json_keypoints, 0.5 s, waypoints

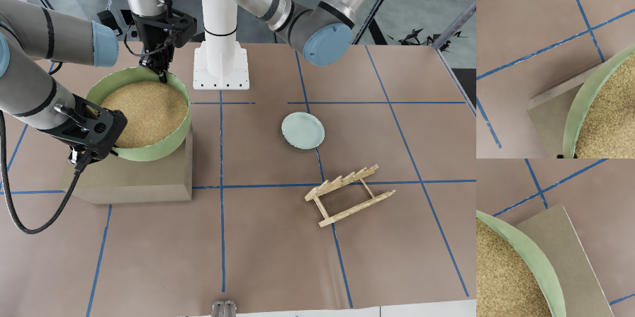R 606 -258 335, -10 6 -99, 91 -41 -12, 10. L 375 -162 332, 11 -6 -99, 90 -41 13, 10. Camera 857 -2 808, -42 7 -91, 5 100 5
{"right": {"points": [618.4, -264.9, 453.8, 592.3, -251.6, 336.5, 619.9, -264.0, 332.9]}, "left": {"points": [361.0, -155.3, 450.5, 388.3, -168.6, 333.5, 361.2, -156.2, 329.6]}}

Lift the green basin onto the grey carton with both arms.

{"right": {"points": [619.7, -303.6, 448.3, 597.4, -292.8, 330.4, 615.6, -301.1, 327.9]}, "left": {"points": [362.2, -193.8, 446.6, 385.1, -204.9, 328.9, 367.0, -196.5, 326.3]}}
